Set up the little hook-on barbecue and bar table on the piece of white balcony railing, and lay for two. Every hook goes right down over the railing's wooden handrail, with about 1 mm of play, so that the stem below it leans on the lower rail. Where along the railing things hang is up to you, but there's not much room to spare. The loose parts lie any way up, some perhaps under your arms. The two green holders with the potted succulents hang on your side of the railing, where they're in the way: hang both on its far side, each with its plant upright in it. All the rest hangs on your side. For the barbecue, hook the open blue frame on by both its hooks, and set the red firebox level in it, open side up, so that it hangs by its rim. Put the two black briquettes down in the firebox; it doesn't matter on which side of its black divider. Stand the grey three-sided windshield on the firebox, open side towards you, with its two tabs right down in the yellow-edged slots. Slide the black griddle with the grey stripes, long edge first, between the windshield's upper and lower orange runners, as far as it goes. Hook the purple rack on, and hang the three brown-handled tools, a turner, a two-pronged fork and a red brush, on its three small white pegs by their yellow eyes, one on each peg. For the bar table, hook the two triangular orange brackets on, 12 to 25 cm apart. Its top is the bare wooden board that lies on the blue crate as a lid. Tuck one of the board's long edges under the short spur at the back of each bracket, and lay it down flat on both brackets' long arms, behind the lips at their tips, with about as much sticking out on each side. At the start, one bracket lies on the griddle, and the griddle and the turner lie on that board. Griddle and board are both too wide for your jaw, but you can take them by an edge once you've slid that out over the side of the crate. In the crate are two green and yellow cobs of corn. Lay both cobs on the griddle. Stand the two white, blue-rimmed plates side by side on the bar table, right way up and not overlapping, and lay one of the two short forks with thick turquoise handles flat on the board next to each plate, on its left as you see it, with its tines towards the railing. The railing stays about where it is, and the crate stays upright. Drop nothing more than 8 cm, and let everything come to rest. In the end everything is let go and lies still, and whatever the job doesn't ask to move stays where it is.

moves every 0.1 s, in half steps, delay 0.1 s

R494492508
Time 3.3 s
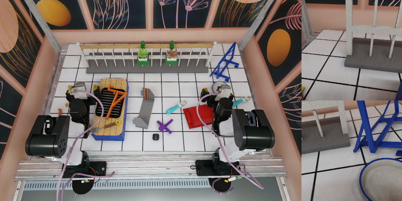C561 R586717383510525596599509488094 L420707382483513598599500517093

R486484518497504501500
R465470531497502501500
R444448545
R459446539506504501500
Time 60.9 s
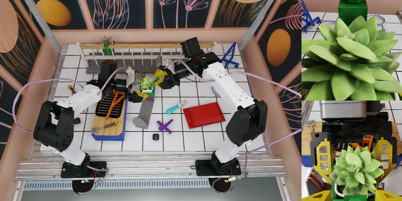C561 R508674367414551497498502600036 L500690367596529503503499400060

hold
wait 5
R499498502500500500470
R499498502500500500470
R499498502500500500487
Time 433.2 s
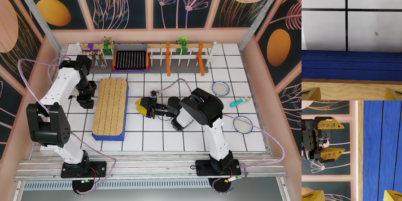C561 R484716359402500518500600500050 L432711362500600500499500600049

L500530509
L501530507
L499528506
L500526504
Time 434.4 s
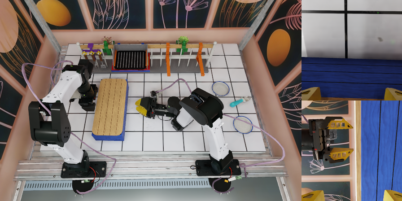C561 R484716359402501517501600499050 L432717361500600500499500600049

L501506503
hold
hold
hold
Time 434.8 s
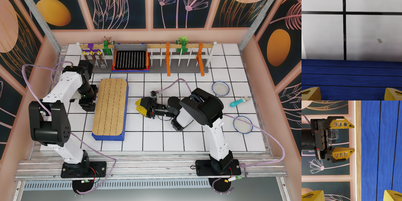C561 R484716359402501517501600499050 L432718362500600501499499600049

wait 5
L511500497
L521500495
L531500494
L537498495
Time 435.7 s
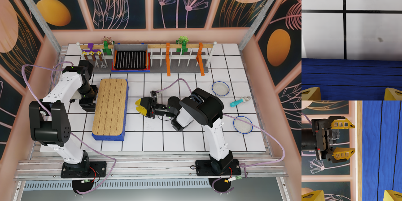C561 R484716359402500518500600500050 L432718362501600500500500600049

L540498494
L540498494
L540498494
L542498493
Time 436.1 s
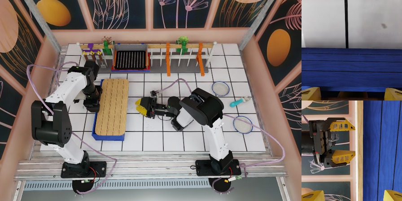C561 R484716359402500518500600500050 L437718361501600500501500600049

L540498492
L542496493
L530498495
L520496497
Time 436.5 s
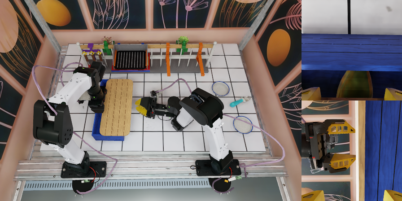C561 R484716359402500518500600500050 L443718360500600500501500600049

L512476499
L510456498
L510434498
L510418498
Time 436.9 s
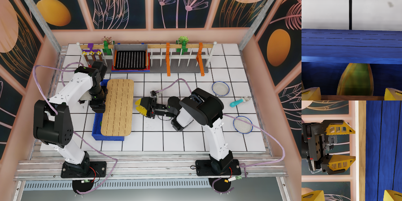C561 R484716359402500518500600500050 L444717360501600500500500600049

L508436493
L506458485
L503476481
L505478487
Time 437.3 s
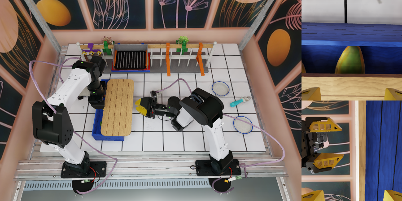C561 R484716359402500518500600500050 L444710361501600501500499600049

L507476490
L506478494
L504484497
L501488498
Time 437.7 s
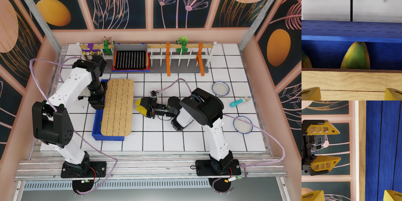C561 R484716359402500518500600500050 L445709360500600499499501600049

L500490500
L501492503
L501492503
L501494503
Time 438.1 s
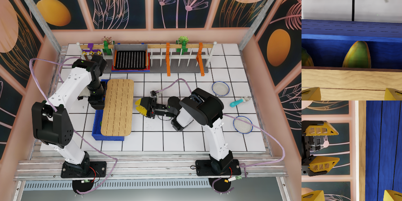C561 R484716359402500518500600500050 L445708360500600499498501600049

L501498503
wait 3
R487506500498502499500
R474514502496504498500
R475514505496504498500
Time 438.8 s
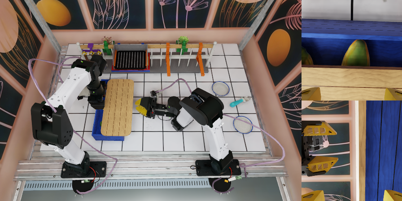C561 R484716359402500518500600500050 L445707360501600500499500600049

R470518505495504497500
R471528503494502494500
R472532505492502494500
R473536504492502494500
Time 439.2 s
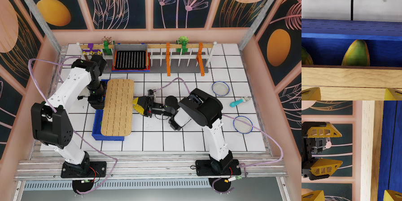C561 R480713359402498518499600502050 L445707360501600500499500600049

R476542503490502493500
R478544504492502494500
R479542505494500494500
R481540506494500494500
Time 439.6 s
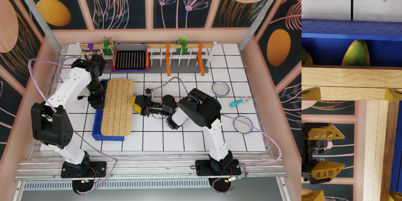C561 R477712360402497517498600502050 L445707360501600500499500600049

R485538503494500494500
R488540501494500494500
R490542497492500494500
R490542497492500494500
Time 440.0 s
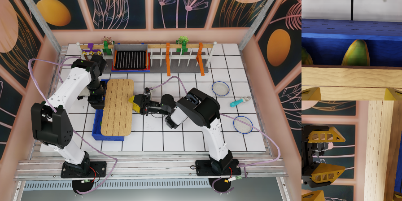C561 R476712361402497517497600503050 L445707360501600500499500600049

R491540495492500494500
R491540495492500494500
R495534497494500494500
R497520501
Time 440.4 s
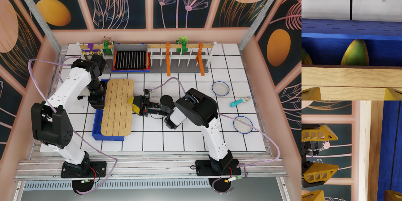C561 R475716360401499517499600501050 L445707360501600500499500600049

R498506504
hold
hold
hold
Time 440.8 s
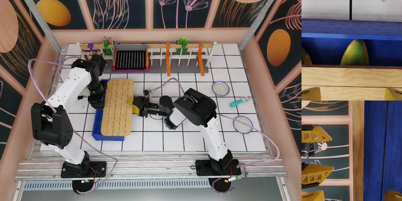C561 R475717361402500517500600500050 L445707360501600500499500600049

hold
R501502498500500500460
R501502498500500500460
R501502498500500500470
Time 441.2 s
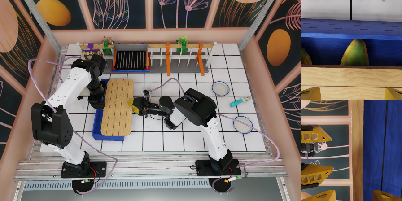C561 R475717361402500517500600500021 L445707360501600500499500600049

R501502498500500500490
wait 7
R502488496 L488490496
R504476493 L479480493497500501500
R508474481497502501496 L467464489
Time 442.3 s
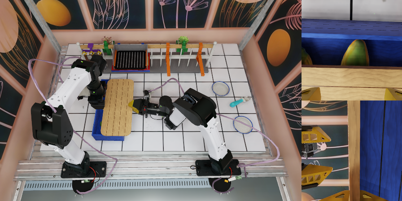C561 R475717361402500518500600500006 L445707360501600500499500600049

R511472472496502498496 L460448485495502502500
R512466461 L454428489
R511458458499502502496 L452416488
R509452457501504503496 L459422492500502500500
